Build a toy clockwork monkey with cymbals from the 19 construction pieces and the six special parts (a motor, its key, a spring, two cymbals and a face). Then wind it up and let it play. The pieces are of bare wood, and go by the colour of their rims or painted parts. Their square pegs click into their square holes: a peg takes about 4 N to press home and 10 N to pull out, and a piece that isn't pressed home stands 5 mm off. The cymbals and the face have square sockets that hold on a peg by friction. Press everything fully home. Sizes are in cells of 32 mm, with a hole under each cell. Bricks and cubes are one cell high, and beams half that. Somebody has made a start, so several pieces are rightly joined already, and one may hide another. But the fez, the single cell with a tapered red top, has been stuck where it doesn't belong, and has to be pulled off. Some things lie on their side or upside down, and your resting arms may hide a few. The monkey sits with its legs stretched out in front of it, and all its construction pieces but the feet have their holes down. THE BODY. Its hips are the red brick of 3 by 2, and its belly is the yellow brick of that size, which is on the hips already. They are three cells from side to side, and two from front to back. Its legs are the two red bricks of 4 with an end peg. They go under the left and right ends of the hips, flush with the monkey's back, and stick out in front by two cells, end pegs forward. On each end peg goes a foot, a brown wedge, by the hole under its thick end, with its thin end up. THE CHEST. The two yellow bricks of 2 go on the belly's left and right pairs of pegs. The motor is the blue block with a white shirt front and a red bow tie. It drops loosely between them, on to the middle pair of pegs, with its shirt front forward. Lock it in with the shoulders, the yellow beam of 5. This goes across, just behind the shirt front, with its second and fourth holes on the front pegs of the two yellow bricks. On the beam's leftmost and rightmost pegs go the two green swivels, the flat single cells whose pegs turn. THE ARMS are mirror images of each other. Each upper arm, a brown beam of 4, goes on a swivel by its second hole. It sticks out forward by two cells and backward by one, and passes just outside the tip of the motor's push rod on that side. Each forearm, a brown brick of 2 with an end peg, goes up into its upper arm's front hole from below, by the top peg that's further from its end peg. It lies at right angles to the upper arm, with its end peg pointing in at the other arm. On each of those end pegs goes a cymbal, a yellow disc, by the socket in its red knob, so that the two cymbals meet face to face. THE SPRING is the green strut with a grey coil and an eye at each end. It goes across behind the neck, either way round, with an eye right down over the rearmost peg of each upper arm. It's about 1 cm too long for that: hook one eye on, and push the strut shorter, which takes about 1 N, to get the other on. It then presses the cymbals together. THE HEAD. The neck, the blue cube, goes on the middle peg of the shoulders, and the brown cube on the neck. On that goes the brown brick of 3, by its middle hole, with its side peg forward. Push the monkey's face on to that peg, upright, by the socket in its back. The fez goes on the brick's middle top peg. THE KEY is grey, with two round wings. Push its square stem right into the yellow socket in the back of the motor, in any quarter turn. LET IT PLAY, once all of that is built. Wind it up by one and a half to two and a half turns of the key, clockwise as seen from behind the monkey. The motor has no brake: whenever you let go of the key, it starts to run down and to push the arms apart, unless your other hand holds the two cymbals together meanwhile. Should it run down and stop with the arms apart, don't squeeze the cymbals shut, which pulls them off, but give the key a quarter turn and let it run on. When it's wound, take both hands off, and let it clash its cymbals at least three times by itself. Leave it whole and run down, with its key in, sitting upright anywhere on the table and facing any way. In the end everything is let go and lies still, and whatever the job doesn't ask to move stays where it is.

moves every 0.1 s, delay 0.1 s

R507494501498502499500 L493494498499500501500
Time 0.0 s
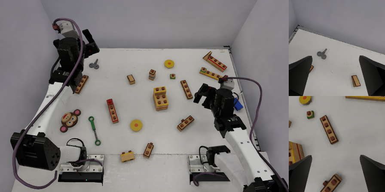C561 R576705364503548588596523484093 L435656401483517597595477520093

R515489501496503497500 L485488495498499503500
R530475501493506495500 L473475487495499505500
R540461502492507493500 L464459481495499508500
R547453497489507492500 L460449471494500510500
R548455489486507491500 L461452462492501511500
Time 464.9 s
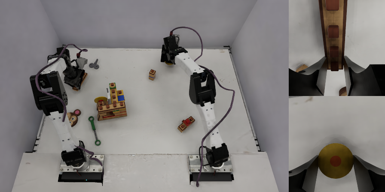C561 R543736446510572568599499486064 L406737396507597524595501468032

R499484500 L500484498
R499483502503500501490 L500488500
R499483502504500501490 L500495500
R499484503504500501490
R499488502 L501503500
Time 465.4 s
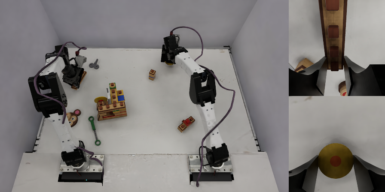C561 R543733446510572569599499486064 L406732395507596525595502468032

L501503500
R501508499 L501503500
R502513498 L500503500
R501512498 L500503500
R500508500 L501503500
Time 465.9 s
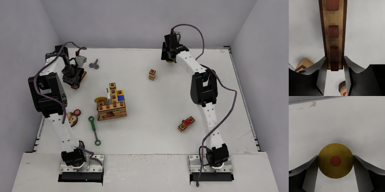C561 R543730446509571570599500486064 L406732395507596525595502468032

R500505501 L501503500
R501506500 L501503500
R501506500 L500503500
R500506499 L501503500
R500506499 L501503500
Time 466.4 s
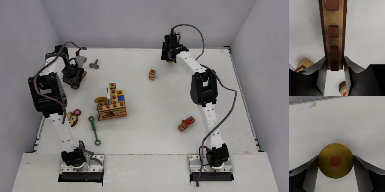C561 R542730446509570571599501486063 L406732395507596526595502467032

R500506499 L501503500
R501506499 L495502499499503500490
R501506499 L490501497499506501490
R501506499 L484499495498513502490
R500506499 L478496492497518502490
R500506499 L474494491496522502490
R501506499 L474494490496525502490
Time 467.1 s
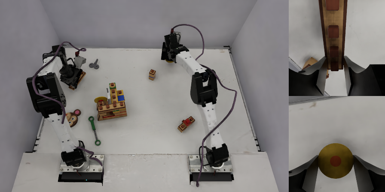C561 R542730446509570571599500486063 L400730394508596525589504455032

R501505499 L476496488495527502490
R500504499 L479498486495529501490
R500502499 L480497486495530500490
L480497486496530499490
L481496485496530499490
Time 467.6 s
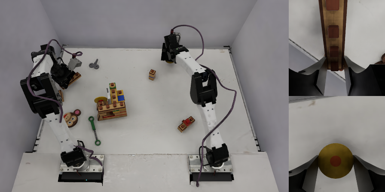C561 R543732446509571570599500486063 L390727392513597521571506430032

L483497485496529498490
L485497484496529497490
L487497485497529497490
L494500486497522497490
L497504487497519496490
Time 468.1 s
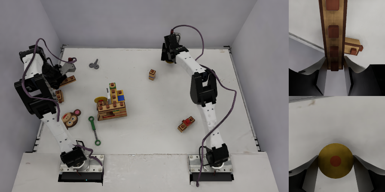C561 R543732446510571570599500486063 L382724390517597517548506413032

L499508489497517496490
L500511491497512496490
L500513492497507496490
L502515493496504497490
L504516494496502497490
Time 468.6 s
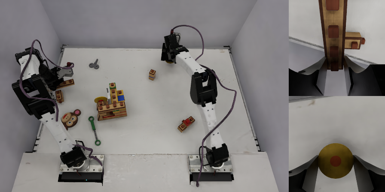C561 R543732446510571570599500486063 L380725388521597514534506406032

L505519494496501497490
L505521494496500497490
L505519493496500497490
L505516493496500497490
L504513494496500497490
